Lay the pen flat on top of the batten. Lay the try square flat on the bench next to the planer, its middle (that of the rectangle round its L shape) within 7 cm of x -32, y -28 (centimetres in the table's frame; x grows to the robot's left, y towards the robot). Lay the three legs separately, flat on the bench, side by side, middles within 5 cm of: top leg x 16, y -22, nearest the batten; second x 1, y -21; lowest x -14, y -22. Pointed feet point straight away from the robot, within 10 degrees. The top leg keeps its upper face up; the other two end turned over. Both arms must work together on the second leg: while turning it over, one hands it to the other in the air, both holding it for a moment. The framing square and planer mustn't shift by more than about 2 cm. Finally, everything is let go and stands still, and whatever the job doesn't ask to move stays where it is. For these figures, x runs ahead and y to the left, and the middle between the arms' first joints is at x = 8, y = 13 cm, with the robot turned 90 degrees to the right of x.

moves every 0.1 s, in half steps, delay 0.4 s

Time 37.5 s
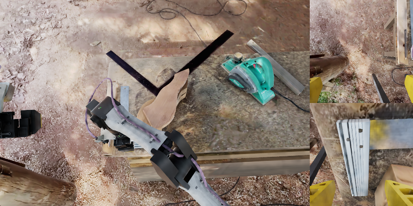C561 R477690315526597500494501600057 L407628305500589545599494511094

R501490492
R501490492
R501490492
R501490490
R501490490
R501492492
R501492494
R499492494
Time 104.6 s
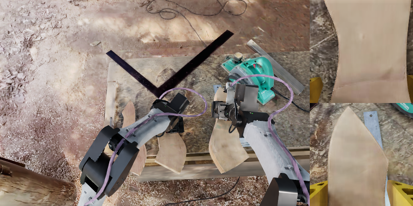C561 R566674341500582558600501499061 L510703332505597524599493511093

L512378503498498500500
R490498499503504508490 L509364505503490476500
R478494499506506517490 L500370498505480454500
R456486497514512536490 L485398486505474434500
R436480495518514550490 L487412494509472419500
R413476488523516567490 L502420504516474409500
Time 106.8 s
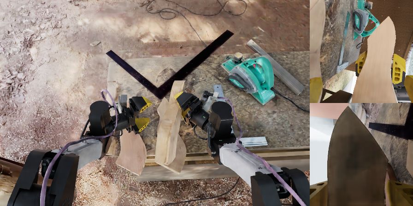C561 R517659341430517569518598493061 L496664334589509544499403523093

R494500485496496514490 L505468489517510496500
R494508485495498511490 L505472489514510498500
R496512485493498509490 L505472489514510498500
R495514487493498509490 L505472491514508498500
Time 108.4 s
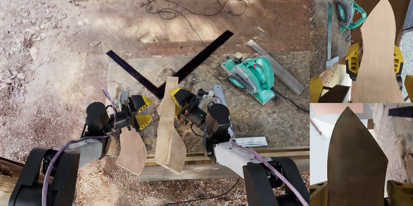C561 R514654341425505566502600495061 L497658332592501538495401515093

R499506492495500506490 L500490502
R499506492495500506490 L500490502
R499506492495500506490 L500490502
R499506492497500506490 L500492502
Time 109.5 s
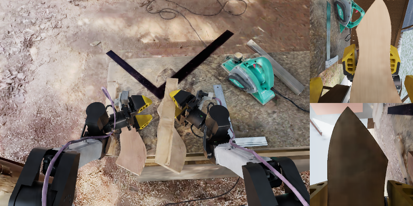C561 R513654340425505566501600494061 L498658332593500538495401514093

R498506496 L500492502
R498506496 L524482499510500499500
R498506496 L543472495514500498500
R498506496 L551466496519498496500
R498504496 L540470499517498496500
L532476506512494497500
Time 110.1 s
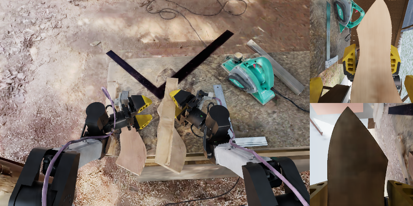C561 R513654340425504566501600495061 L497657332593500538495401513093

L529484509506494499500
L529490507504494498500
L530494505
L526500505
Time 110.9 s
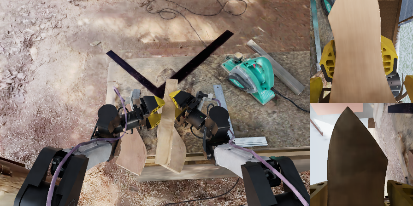C561 R513655339425504566500600493061 L509653330593495535493400505093

L515508508498496502460
L509510509498496502460
L505508509498496502460
L505508509498496502460
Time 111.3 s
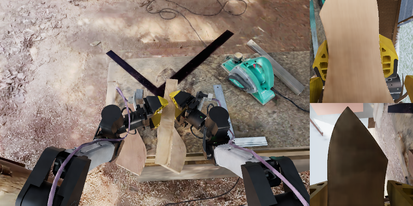C561 R513655339425504566500600493061 L511652330593495536493400503093

L505508509498496500460
L505508509
L505508509
L505508509
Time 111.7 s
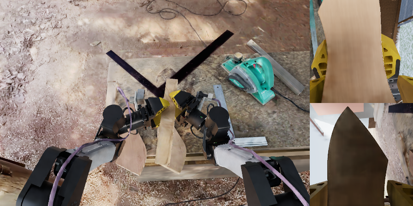C561 R513655339425504566499600494061 L512652330593495536493400504077

L505508509
L505508509
L505508507
L503506506
R496500498 L502506504
R496500498 L502506504
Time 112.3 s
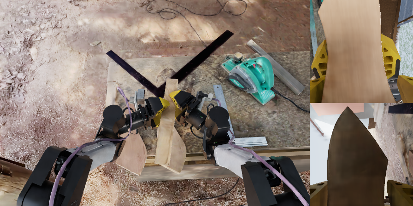C561 R513655340425504566499600494061 L512652330593495536493400503077

R494500497 L502506504
R496500498 L502506504
R496500498 L502504504
R496500498 L502504504
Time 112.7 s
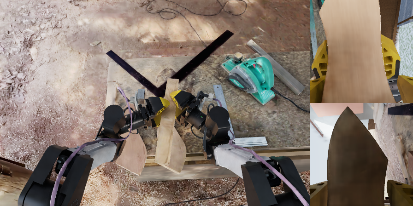C561 R514655340426504567500600494061 L512652330593494537493400504077

R494500497 L502506504
R494500497 L502504502
R496500498 L502506504
R496500498 L502504504
R494512497500498500535 L502492502
R494524497500498500535 L502480502
R496538498500498500529 L502472502
R502562500494500495500 L498452500
R527552497494500495500 L498444496508502497490
R553540494495502493500 L499434494515504494490
R594530489498506484500 L499426492519504492490
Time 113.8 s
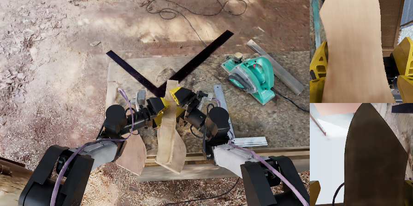C561 R513654340425501566497600495094 L513656331592499539495400508077

R628524486499510472500 L497424494519504492490
R632516475504512446500 L497422492521506490490
R618518467504514426500 L497420492523506491490
R605536462496510411500 L511424493522502499490
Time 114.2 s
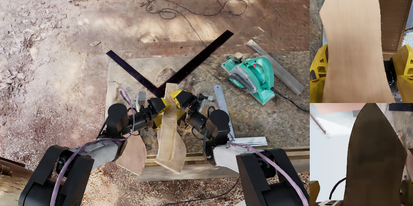C561 R518658339424501565497600495094 L513658332591503540498401514077

R603552463487508404500 L525434497519498508490
R611564462477504401500 L548452501515490528490
R614574455469500398500 L564466505511486544490
R615572447463492399500 L569484512509482561490
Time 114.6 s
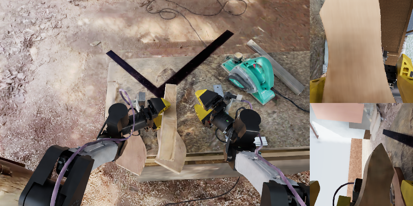C561 R538650336434511574524597507094 L513660332591506541499401516077

R614568438459486399500 L567498516508482573490
R614562433455476402500 L554506520509484582490
R613564428448468406500 L548520524508486585490
R613564424442460411500 L542536523506492589490
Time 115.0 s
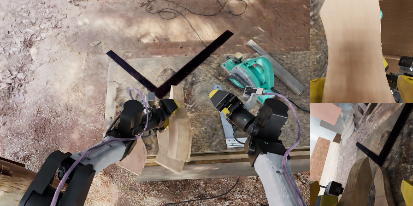C561 R556647335450538578565576505094 L524663332585527545521404517077

R610560418439452417500 L534546518504496591490
R600552415438446428500 L531538514506502591490
R590548414439442439500 L529524513510506590490
R564546417443450455500 L523510511511510582490
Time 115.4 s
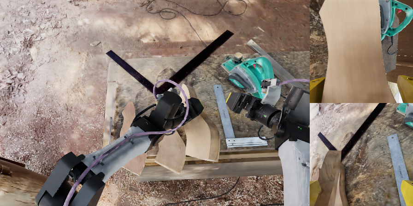C561 R575646333471565570593537505094 L538668335564558550559421516077

R543544422449456468500 L515502510511512578490
R516542429457470485500 L497496506509510563490
R503538442466480496500 L485488504506506551490
R498536449472488503500 L470480501502502532490
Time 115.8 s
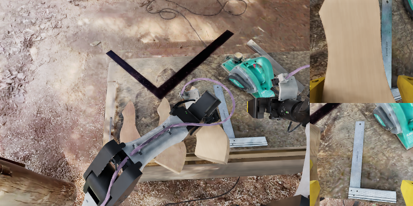C561 R592646329486584553598504520094 L549679337533580549589456511077

R495532455475492505500 L470470501502500518490
R497530459477494505500 L472464501501500508490
R496530461477496505500 L481460504
R496530461477496505500 L487456507
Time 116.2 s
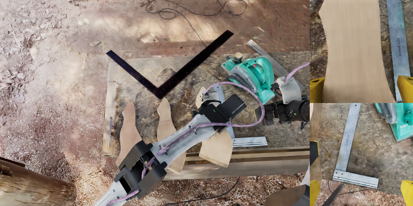C561 R595647326489589545595497530094 L553684337514585551598481504077

R496530461477496507500 L489456509
R494528463477496507500 L491456509506500497490
R494528463477496507500 L491454509506498497490
R496528463477498507500 L491456509506498497490
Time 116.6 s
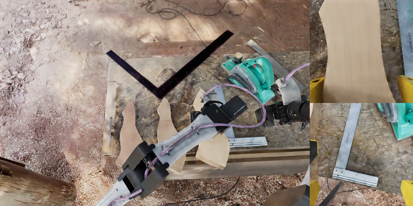C561 R595647325489589544595496531094 L551685336510587549599487504077

R496528463479498508500 L491456509504498496490
R496530465479496508500 L491456509504498496490
R496528465479496508500 L491456509504498496490
R496528465479496508500 L493458509505498494490
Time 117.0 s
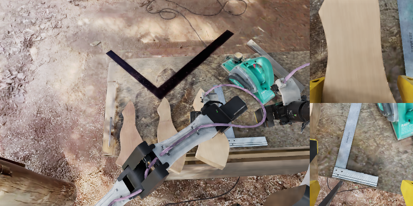C561 R595647325489589544595496531094 L550685336509586550599487504077

R496528465479498508500 L491460509504498496490
R496528465479498508500 L491460509504498496490
R494528465479498508500 L491460509504498496490
R496528465479498508500 L491460509505498494490
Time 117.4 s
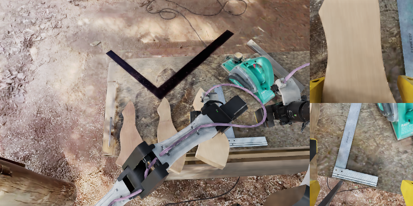C561 R595647325489589544595496532094 L550685336509586550599487504077

R496530465479498508500 L491460509505498494490
R496530465479498508500 L493462507505500494490
R496528465479498508500 L493462507505500494490
R496528465479498508500 L495462507505500494490
R496528465479498508500 L495462507505500494490
R494530465479498508500 L495462507505500494490
R496528465479498508500 L495462507505500494490
R494526467479498508500 L495462507505498494490
R494524467481498508500 L495462507505498494490
R493522469481498506500 L495464507505498494490
R493520471483498506500 L495462506505498494490
R493520471483498506500 L495464506505498494490
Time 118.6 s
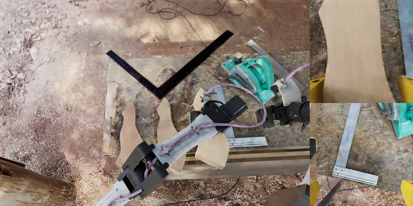C561 R595648324489590543595497531094 L550685336509586550599488504077

R493520471483496506500 L495464506505498494490
R493520471483496506500 L496484504500498498490
R493520471483498506500 L496506504496498500490
R493520471483498506500 L496540502491498505490
R493520471483498506500 L496576500485498508490
R493520471483498506500 L498590498485500508490
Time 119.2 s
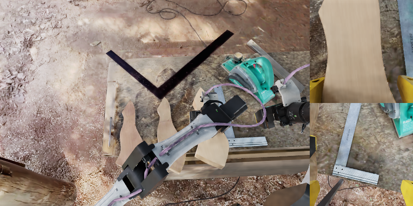C561 R595648324489590542595497532094 L550685337509586550599488504077

R493520471483498506500 L493594493485500510490
R493520471483498506500 L493576491487500505490
R493518475485498506500 L496558496492500501490
R492514481487498507500 L500554498494500499490
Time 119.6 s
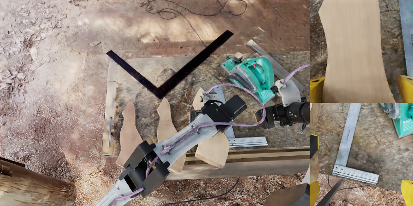C561 R595648324489590542595497532094 L550690337507587548599490504077

R493506487493498505500 L500550498494500497490
R495502491 L500544498494500499490
R495500491 L496540496492500501490
R495500493 L494532495492500501518
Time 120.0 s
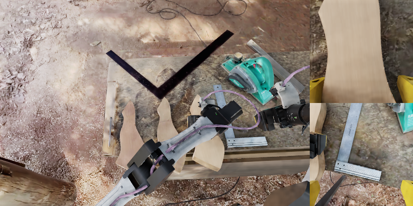C561 R595650322487592537595501532094 L549698337504589545600493505077

R495500493 L495532493492500501518
R495500493 L495532493492500501516
R495500493 L493534491492500503500
R494500495 L489534487489500505500
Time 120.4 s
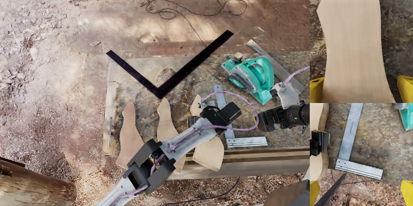C561 R595650321486592536594501533094 L550700337505589546600492505077

R494500495 L487536486489500505500
R494500497 L485536486489500507500
R496498498 L485536486487500507500
R496498500 L484538484487500507500
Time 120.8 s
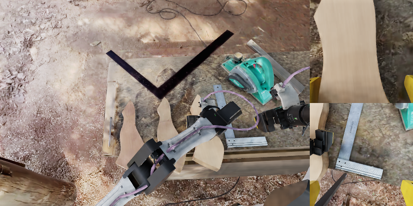C561 R595651321486592536594501533094 L551699338507588548599490505093

R496498500 L486536484487500507500
L484538484487500507500
L484538484487500507500
L484538484487500507500
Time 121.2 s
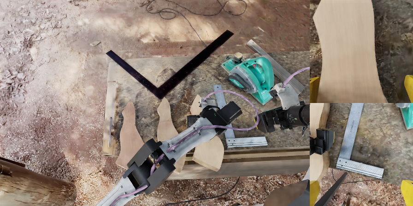C561 R595651321486593535594502533094 L551699338507587548599489505093

L484538484487500507500
L484538484487500507500
L484538484489500507500
L486534484489500507500
L489528487491500507500
L495518491493500505500
L495518493496500504500
L496518496
L496520496
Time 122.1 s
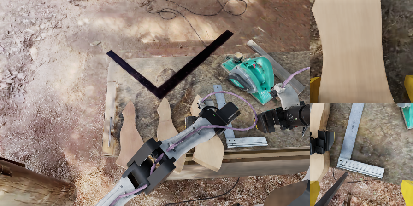C561 R594650321485592535594502533094 L550701337506589545599491505093

L496520496
L496520496
L496518496
L496518496
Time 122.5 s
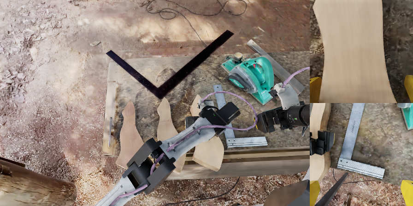C561 R594650321485592535594503533094 L550701337506589544599491505093

L496516496
L496516498
L498512498
L500510500
L500510500
L500488500500500500500
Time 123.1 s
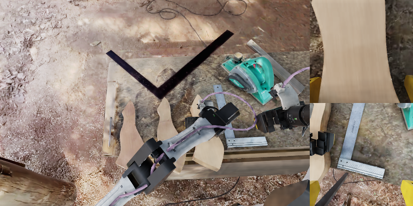C561 R594650321485592535594503533094 L549702336505590544600492505093

L500466500502500498500
L496422498507500493500
L494378497511500489500
L457346489514500487500
L424324481514502487500
L383344471509502491500
L370368475509504493500
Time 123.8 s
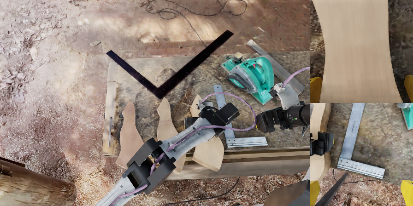C561 R594650321485592535594503533094 L549700336505590544600492505093

L362400470506506497500
L365418466504508500500
L367420463502510500500
L367414463504510498500
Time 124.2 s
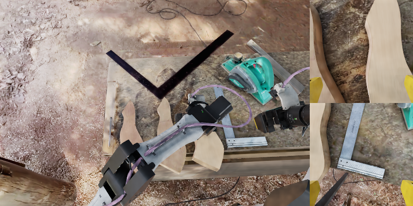C561 R594650321485592535594503533094 L531679331507589546599489506093

L364414458502512500500
L358418454500512502500
L357424449497514506500
L355432445497514508500
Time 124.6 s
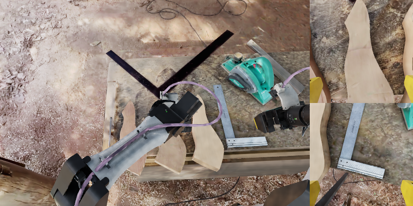C561 R594650321485592535594503533094 L507669325506589545599491506093

L367442445495514507500
L381448446495516507500
L415462454493516505500
L442474459493516505500
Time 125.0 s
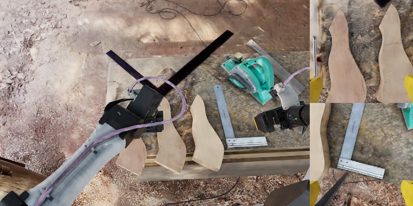C561 R594650321485592535594503533094 L482657320505589546599491506093

L475486471496516504500
L492488479498514502500
L502488486500510500500
L501488488502506500500
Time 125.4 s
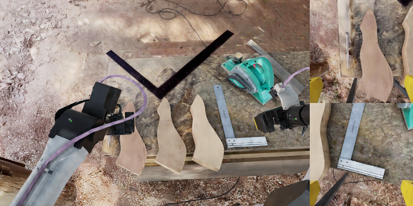C561 R594650321485592535594503533094 L464650315504590544600493505093

L501486490
L501486492
L501486492
L501486492
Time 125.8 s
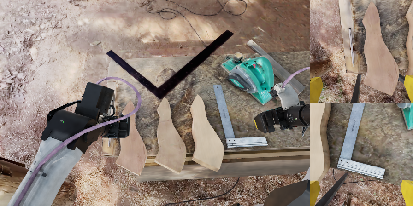C561 R594650321485592535594503533094 L463650314504591541600495501093

L501486492
L501486492
L503486492
L503490494
L502496498
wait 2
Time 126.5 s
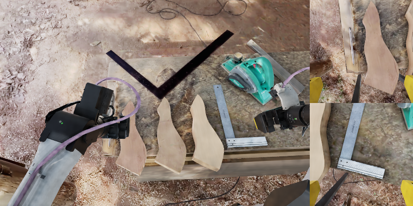C561 R594650321485592535594503533094 L463649313505590543600495500093

hold
hold
hold
hold
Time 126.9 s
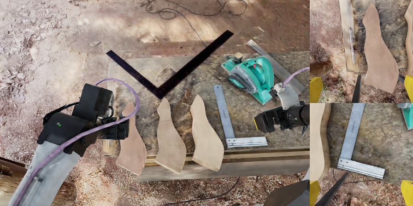C561 R594650321485592535594503533094 L463649312505590543600495500093

hold
hold
hold
hold
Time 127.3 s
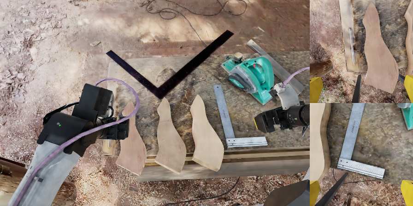C561 R594650321485592535594503533094 L463649312505590543600495500093

hold
hold
hold
hold
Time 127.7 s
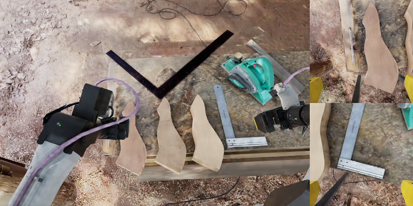C561 R594650321485592535594503533094 L463649312505590543600494500093

done
